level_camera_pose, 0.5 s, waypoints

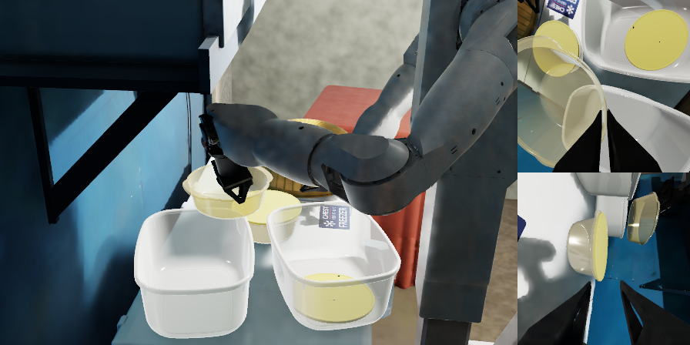R 128 813 1645, -81 16 -57, -13 -99 -9, 45. L -44 682 1299, 19 95 26, 34 18 -92, 7. Camera 916, 0 43 90, 100 0 0
R532703661419516443487401491045 L489671575519595526534518408007

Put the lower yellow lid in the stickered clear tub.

R531704659419516443487401491046 L474672546517595525540517410000
